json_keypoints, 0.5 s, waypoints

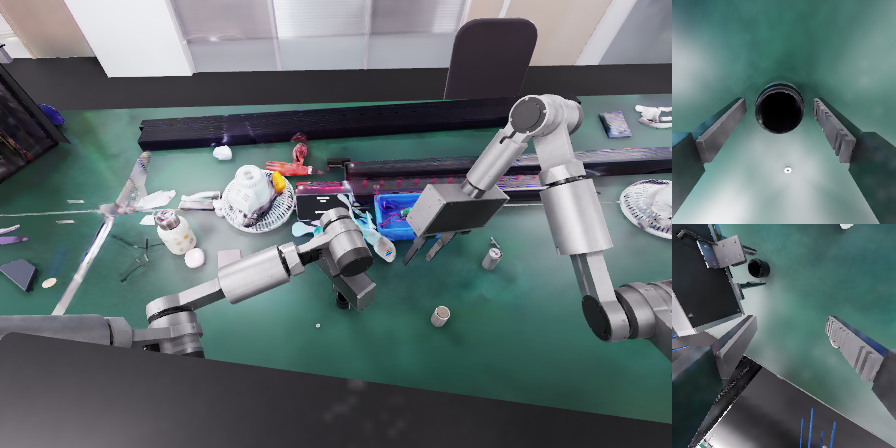R 501 -109 204, -17 30 -94, 47 -81 -34, 55. L 480 36 32, 6 -5 -100, -69 -73 0, 55. Base. Head 8 52. Camera 144 8 740, 61 8 -79, 13 -99 0
{"right": {"points": [521.0, -144.9, 316.8, 483.3, -78.6, 216.7, 519.1, -139.8, 191.1]}, "left": {"points": [473.0, 42.2, 151.2, 453.9, 9.2, 31.4, 505.6, 63.6, 31.7]}, "base": [0.0, 0.0, 0.000], "head": [0.139, 0.906]}

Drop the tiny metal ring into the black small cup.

{"right": {"points": [521.0, -144.9, 316.6, 483.0, -78.3, 216.8, 519.2, -140.2, 190.8]}, "left": {"points": [468.9, 43.3, 173.7, 451.9, 12.8, 53.9, 499.3, 62.4, 54.2]}, "head": [0.138, 0.904]}
